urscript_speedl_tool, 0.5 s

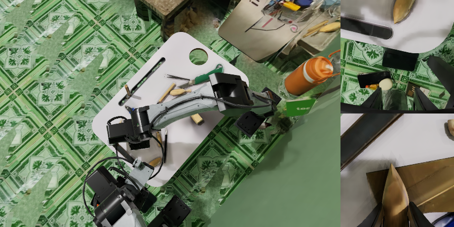R -124 853 124, -20 98 -4, -16 1 99, 24. L -114 782 -47, 7 99 15, 88 1 -48, 32. Camera 878, 0 97 25, 100 0 0

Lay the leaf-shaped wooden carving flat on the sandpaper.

speedl(in_tool([0.000, 0.000, 0.002, 0.00, 0.00, 0.00]), a=5) # right
rq_move(200) # right
speedl(in_tool([-0.001, -0.001, 0.000, 0.00, 0.00, 0.00]), a=5) # left
rq_move(172) # left
